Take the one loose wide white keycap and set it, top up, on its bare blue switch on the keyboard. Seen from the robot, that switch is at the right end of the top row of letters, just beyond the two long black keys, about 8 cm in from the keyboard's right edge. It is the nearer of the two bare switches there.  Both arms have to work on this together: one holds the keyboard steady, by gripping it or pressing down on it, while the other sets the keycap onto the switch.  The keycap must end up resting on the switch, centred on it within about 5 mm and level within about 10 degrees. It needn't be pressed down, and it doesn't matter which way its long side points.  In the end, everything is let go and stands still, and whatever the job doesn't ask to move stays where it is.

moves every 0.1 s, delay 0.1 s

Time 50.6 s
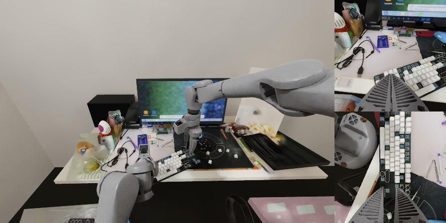C530 R531649389500600500457500590028e578542321 L475651370493569572599500510000e454617241 E500530

hold
hold
hold
hold
hold
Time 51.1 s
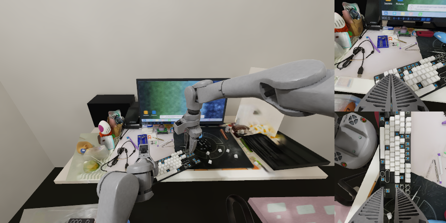C530 R531649389500600500457500590028e578542321 L475651370493569572599500510000e454617241 E500530

hold
hold
hold
hold
hold
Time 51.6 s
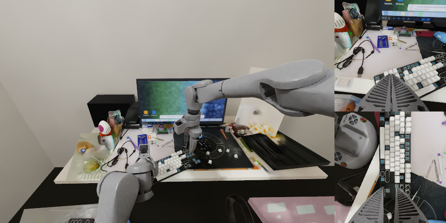C530 R531649389500600500457500590028e578542321 L475651370493569572599500510000e454617241 E500530

done
